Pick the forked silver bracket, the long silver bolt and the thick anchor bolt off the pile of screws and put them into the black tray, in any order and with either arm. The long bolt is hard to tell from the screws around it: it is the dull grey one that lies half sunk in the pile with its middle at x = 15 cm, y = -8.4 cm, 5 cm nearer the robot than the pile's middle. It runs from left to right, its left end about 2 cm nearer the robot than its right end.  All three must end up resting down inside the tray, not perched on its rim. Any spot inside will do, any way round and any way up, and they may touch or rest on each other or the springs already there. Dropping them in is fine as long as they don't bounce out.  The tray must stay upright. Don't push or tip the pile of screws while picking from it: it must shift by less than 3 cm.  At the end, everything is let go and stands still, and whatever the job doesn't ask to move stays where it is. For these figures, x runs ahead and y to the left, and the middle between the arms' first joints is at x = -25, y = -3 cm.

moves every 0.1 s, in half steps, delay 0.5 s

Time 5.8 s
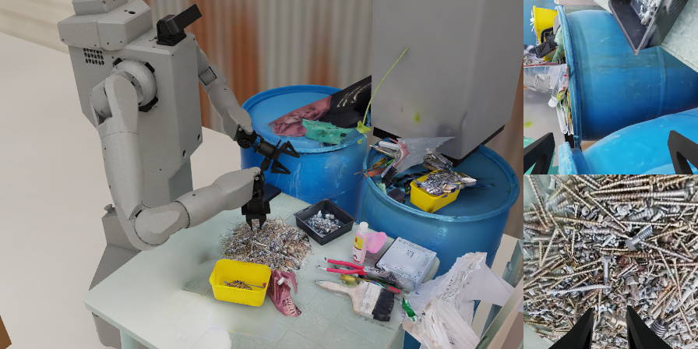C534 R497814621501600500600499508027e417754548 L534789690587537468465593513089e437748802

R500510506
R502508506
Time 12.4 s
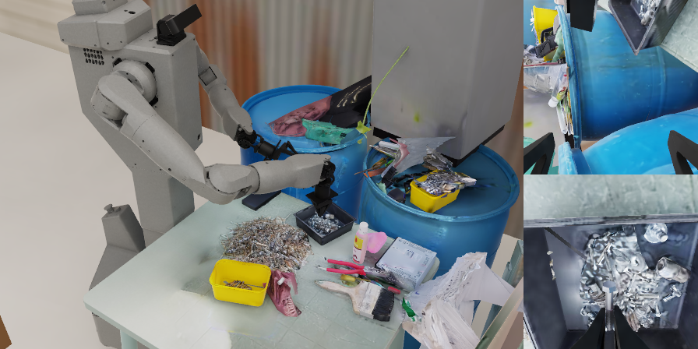C534 R558815643500600501582500557007e469739584 L534789690587537468465593513089e437748802

R502504506499498498510
R502502506
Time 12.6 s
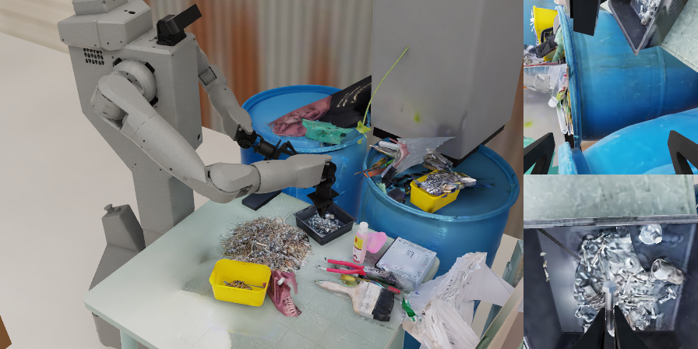C534 R559815643500600501582500557007e470740585 L534789690587537468465593513089e437748802

R499502504
R499500504
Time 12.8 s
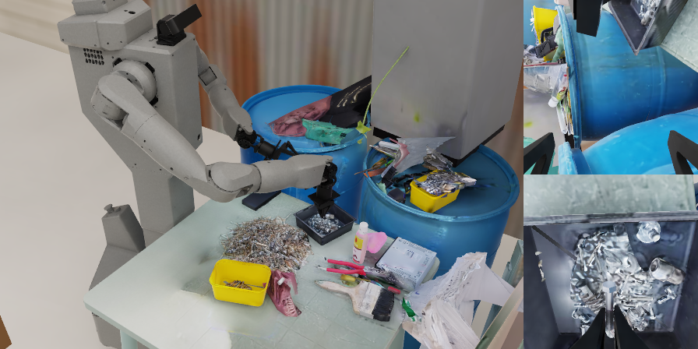C534 R560816643500600501582500557010e470740586 L534789690587537468465593513089e437748802

hold
hold
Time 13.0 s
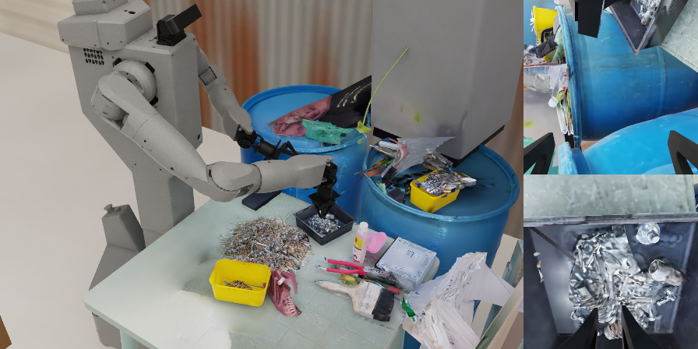C534 R560816643500600500582500558019e470740587 L534789690587537468465593513089e437748802

R476466485502496499500
R450432467502490499500
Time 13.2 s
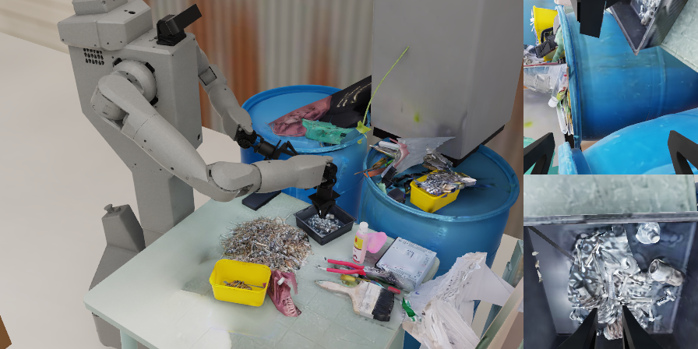C534 R560817643500600500582500558019e470740586 L534789690587537468465593513089e437748802

R434442447501484502500
R442470427498484501500
R445486428497482499500
R459492457497488499500
R456496465498486501507
